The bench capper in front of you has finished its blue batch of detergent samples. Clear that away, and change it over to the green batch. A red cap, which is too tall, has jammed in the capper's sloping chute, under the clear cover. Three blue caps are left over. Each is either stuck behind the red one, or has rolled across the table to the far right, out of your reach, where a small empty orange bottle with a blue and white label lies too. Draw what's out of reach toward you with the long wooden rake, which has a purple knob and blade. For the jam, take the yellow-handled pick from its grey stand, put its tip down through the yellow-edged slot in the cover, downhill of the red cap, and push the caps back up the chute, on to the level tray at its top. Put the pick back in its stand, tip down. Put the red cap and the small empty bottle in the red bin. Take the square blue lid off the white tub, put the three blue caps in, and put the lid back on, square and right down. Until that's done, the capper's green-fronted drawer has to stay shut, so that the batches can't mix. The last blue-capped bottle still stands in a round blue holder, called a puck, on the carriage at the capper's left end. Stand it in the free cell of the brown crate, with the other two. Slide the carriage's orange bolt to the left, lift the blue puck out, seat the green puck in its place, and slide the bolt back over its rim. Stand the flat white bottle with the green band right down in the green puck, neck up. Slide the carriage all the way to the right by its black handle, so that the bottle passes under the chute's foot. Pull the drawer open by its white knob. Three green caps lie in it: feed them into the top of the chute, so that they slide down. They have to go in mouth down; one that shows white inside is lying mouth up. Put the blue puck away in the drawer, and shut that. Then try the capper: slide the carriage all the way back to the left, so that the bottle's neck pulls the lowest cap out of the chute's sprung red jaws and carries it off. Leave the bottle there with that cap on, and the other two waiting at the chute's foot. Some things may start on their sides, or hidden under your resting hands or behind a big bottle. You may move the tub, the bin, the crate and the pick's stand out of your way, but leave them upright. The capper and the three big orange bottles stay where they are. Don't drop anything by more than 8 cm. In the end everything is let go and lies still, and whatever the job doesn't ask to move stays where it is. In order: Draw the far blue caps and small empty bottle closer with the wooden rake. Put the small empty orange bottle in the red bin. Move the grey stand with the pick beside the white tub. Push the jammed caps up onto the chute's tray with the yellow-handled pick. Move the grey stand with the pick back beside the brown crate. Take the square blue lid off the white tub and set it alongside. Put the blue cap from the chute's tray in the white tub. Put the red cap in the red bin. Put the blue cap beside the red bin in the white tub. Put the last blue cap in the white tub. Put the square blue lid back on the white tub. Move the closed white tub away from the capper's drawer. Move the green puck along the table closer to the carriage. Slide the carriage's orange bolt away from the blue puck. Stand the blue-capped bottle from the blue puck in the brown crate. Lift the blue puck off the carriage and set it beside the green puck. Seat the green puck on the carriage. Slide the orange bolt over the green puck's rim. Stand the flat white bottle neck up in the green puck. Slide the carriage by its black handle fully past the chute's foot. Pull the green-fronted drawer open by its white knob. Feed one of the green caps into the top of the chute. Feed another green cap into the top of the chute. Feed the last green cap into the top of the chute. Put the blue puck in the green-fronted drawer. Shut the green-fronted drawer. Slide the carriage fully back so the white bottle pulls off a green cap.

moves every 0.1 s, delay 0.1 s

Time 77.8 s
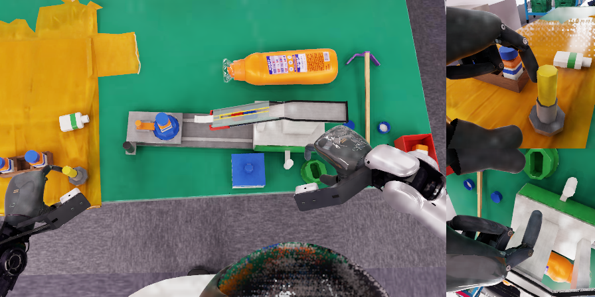C576 R549710293478598496445492583044e624670237 L405728287534588533529524407051e381674194

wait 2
L505508512500499500494
L510516524500499500494
L508517519
L503515508
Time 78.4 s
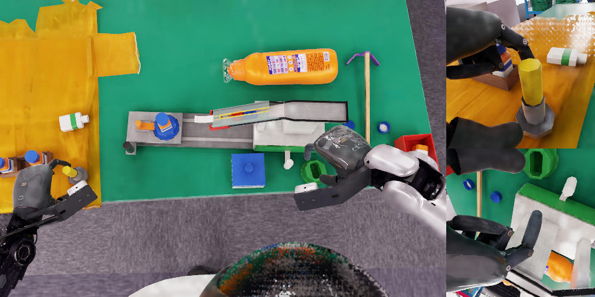C576 R549710293478597495446492583044e624670237 L408733292533588533529524407046e384678198

L501512502
L501508502
L500504501501500500473
L499501500501500500473
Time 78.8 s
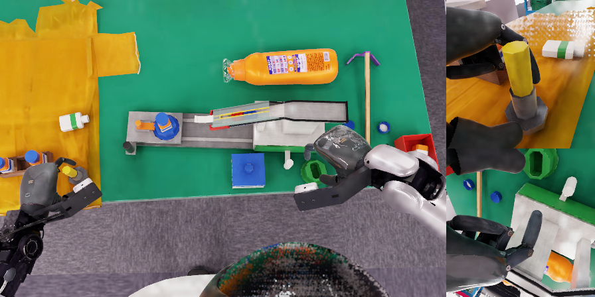C576 R549710293478597495446492583044e624670237 L408737293534588534529524408037e386680201

L499500500500500500493
hold
hold
hold
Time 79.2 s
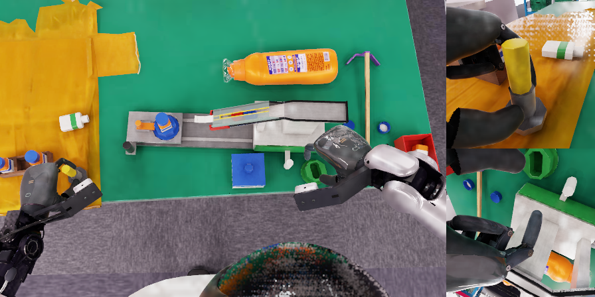C576 R549710293478597496446492583044e624670237 L408737293534588534529525408022e387681201

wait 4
L501498500503497500500
L502495499507495500500
L503486499505497499500
L502479500
L528484499501504500500
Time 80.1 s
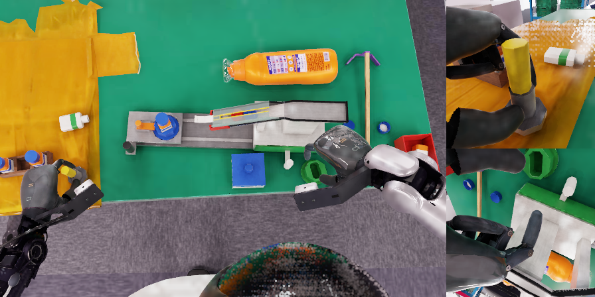C576 R549710293478597496446492583044e624670237 L409734293532586540533529410022e388681199

L556495496501507500500
L572499495501509498500
L570497497501509498500
L570497498501508499500
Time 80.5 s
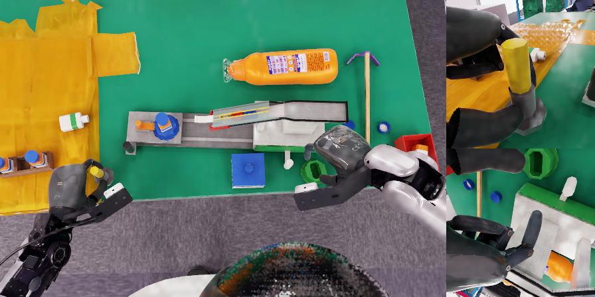C576 R549710293478597496446492583044e624670237 L430733292535586536524529407022e393684199

L570496498502508499500
L571496497502509498500
L570496497501509498500
L570497498500508498500
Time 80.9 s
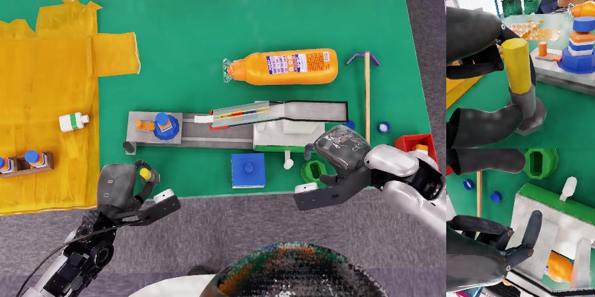C576 R549710293478597496446492583044e624670237 L458733291539586532512530405021e405690203

L570496498501508498500
L562502498501508498500
L554508499501507499500
L530509501501503499500
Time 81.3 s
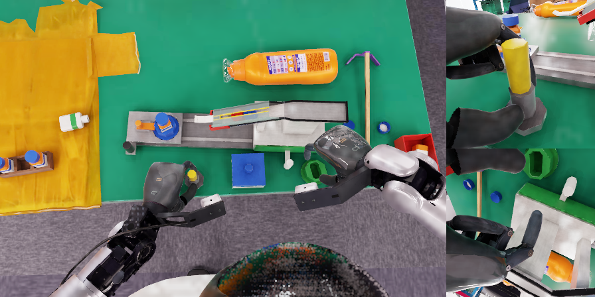C576 R549710293478597496446492583044e624670237 L484735290543586527501529404021e418695209

L511506501
L501505502
L502502502
L502499502
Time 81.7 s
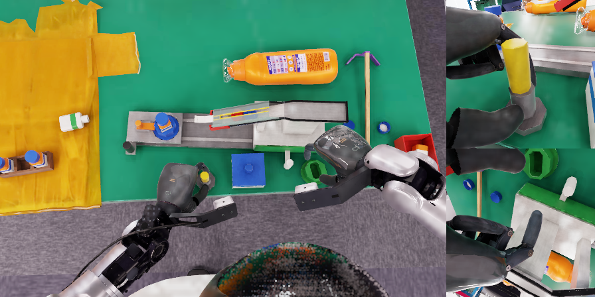C576 R549710293478597496446492583044e624670237 L489739290544586526499529404021e422695212

hold
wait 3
L500498501500500500516
L500498501500500500516
L499497500501500500515
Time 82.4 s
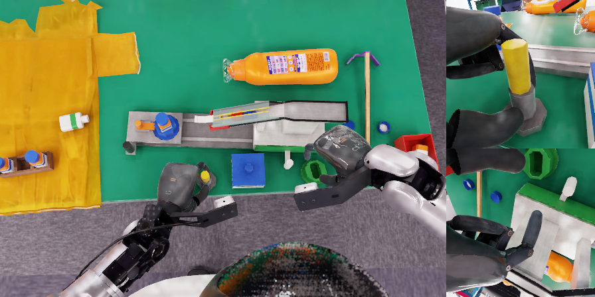C576 R549710293478597496446492583044e624670237 L489738290544586526500530404027e423695212

L498496499500500500511
R480503491498498502500 L496482498500500500506
R460506483496497505500 L496470497
R443508478493495507500 L496465498
